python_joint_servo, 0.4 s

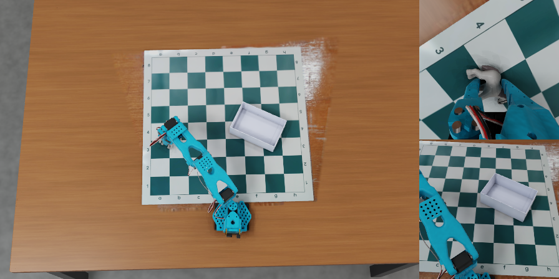R joints -40 60 -57 81 114, 219 193 18, 12 8 -99, 88 -47 7, 26. Camera -345 58 1629, 33 1 -94, 2 -100 0
arm.servo_j([-0.702, 1.054, -0.991, 1.411, 1.996])
arm.gripper.move(0.026)

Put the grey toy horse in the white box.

arm.servo_j([-0.711, 0.998, -1.038, 1.510, 2.004])
arm.gripper.move(0.000)
